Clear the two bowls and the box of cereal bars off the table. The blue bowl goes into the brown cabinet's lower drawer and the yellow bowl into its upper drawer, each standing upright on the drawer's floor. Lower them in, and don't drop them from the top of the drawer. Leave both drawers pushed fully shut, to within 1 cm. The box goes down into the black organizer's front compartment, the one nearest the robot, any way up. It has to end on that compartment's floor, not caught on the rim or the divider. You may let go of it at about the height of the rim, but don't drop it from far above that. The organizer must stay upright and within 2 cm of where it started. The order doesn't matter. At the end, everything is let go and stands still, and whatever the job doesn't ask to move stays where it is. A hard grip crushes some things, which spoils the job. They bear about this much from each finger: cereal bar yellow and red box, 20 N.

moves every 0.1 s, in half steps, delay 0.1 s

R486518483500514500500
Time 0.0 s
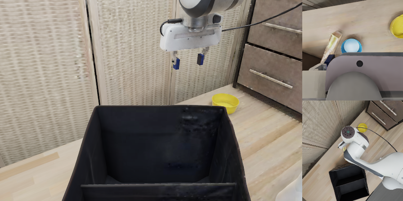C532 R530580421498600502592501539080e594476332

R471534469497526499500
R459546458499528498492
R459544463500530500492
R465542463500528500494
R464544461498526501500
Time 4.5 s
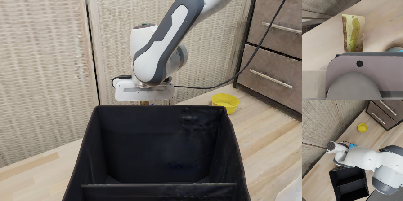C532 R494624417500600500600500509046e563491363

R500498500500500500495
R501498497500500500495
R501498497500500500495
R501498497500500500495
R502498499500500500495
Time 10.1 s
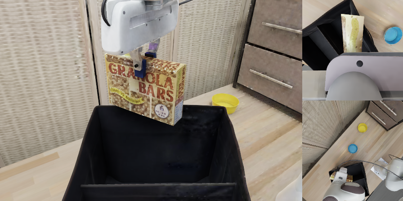C532 R496553348500600500549500587026e608478312

R508502432500480500500
R508500434500480500500
R510500432500480500500
R508500432500480500500
R508500434501480502500
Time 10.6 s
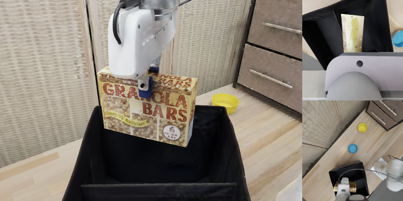C532 R497553328501600500528500596026e614480310

R511500436501480502500
R510500434500480500500
R508504432500480500500
R507508435500480500500
R507510435501480502500
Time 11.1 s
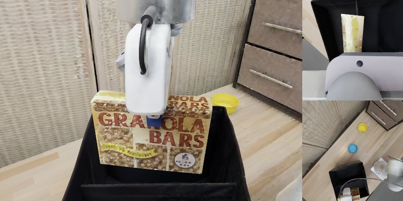C532 R499554311501600500510500599026e617480310

R506528446501484502500
R504546455500486500500
R502564474500492500500
R498566486499496503500
R499568496
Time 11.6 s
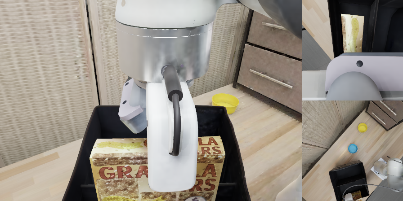C532 R500566301501600500499500600026e615480311

R499570498
R498570501
R498570501
R498570501
R498570501
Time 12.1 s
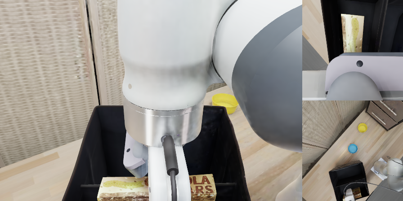C532 R501586301501600499499501600026e605478313

R498570501
R498570501
R499566503
R497556503
R497540503
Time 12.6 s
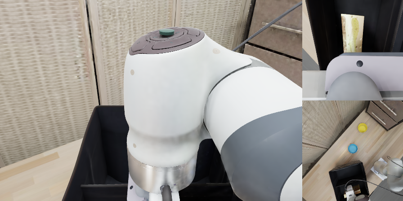C532 R501602301501600499499501600026e594477315

R498532501
R501530502
R501528502
R499522503
R498516501
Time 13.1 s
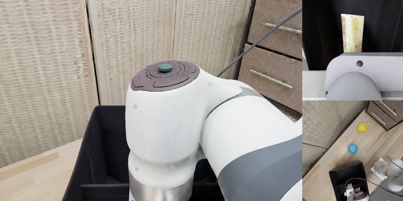C532 R500609301500600499499501600026e586477318

R500514500
R501514502
R501514502
R501514502
R500510500
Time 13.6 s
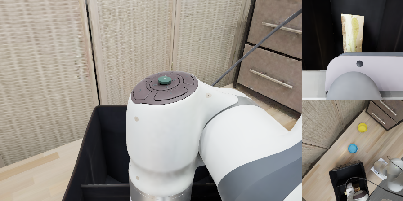C532 R501612301500600499499501600026e583477319

R499504503
hold
hold
hold
hold
R500500500502500499528
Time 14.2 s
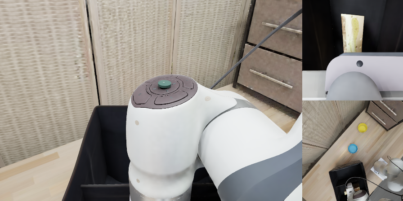C532 R500613301500600499499501600026e582477320

R500498500500500500528
R502498499500500500515
hold
hold
hold
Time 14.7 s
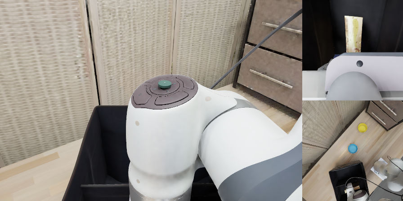C532 R500612301500600500499500600053e588477317

R502462499
R500426500
R505390503
R510386505501502497500
R528404535505506494500
R544420558510508491500
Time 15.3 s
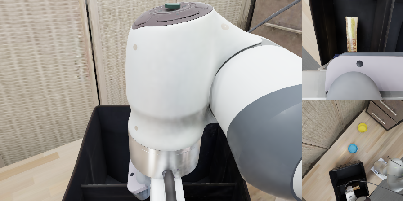C532 R502588304501600502501498600053e606478312

R550454566512508492500
R544478559513508494500
R541494556511508494500
R540490559511508494500
R542486558510508493500
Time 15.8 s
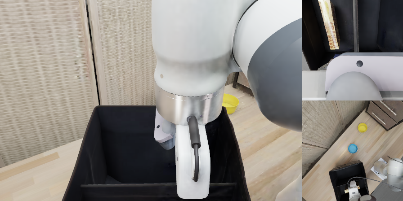C532 R514581320508599512509487599053e621482307

R543490556510508493500
R542490558511508494500
R542490558511506494500
R543488556511506494500
R541490556510508493500
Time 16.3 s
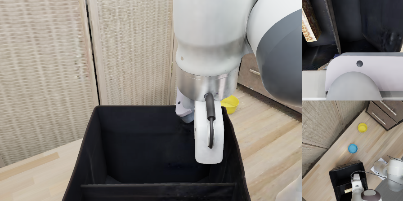C532 R525579334515597521515477596053e629487302

R542490558512508492500
R542490558512508492500
R542488558513508494500
R544488558511508494500
R543490556511508494500
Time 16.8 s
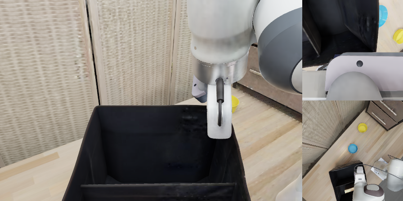C532 R536576349523593530521465591053e633491297

R544490558511508494500
R542490558512508492500
R542488558512508492500
R541488556512508492496
R544488558511508494500
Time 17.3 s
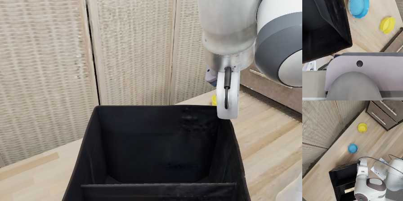C532 R549573365533586538526453584051e633495290

R543490556511508494500
R542490558513508494500
R540490559513508494500
R542492558511508494500
R542492558510508493500
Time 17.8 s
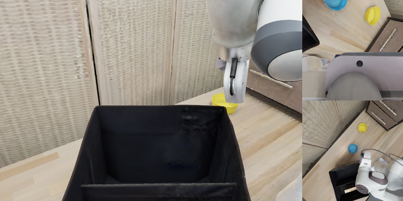C532 R560571380541580544530443576050e628496284

R542490558512508492500
R540490559513508494500
R540492559513508494500e471486503
R540492559513508494500e471482507
R537492557511508494500
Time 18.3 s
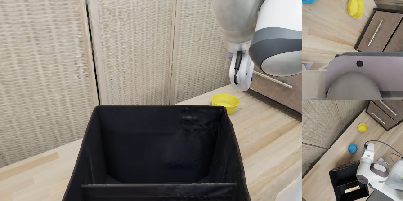C532 R571568395550571549531432567050e619494282

R540490559511508494500
R542490560512508492500
R540492559512508492500
R538492559511508494500
R540490561511508494500
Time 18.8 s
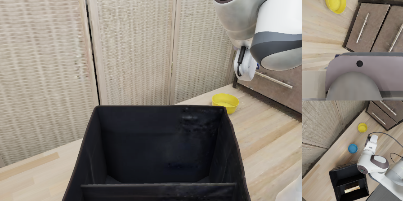C532 R581566408558563551532425557050e610489285

R540490561511508494500
R540492559513508494500e468472546
R540492559513508494500e472472551
R540492559511508494500
R540492561511508494495
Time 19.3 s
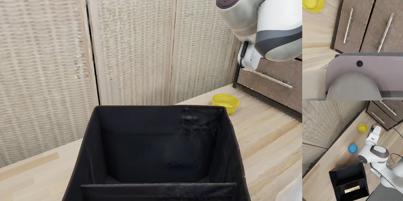C532 R592563422565554552532417547050e600483295

R540490561513508494495
R540492559512506492500
R540492559510506493500
R542492560511508494500
R542492560511508494500
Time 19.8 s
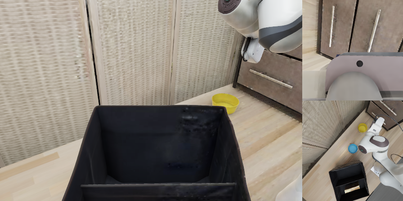C532 R603560437572545552529411535046e594478309

R540492559511508494500
R540490559511508494500
R542492560511508494500
R547496556512508492500
R549500554512508492500
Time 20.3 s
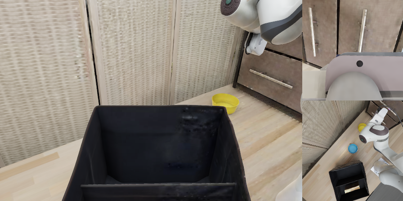C532 R616558453579534550526406523046e592476325

R545502549511506494500
R527502531507504496500
R525506519505504496500
R526508515507504496500
R529508520505504496500
